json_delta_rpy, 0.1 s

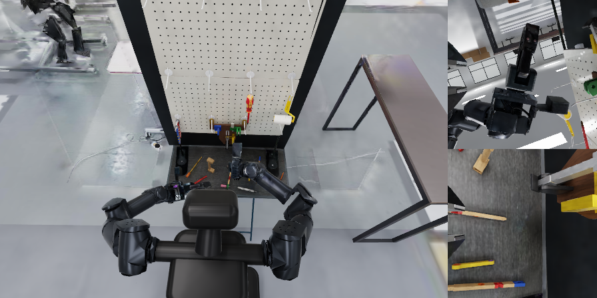R 527 -94 178, 52 -1 -86, -3 -100 -1, 27. L 398 49 207, 15 -96 22, -33 16 93, 24. Camera -149 -43 1369, 55 1 -83, 3 -100 1

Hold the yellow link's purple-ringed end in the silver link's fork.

{"right": {"position": {"x": 2.7, "y": -9.7, "z": -11.2}, "grip": 0.26}, "left": {"grip": 0.23}}
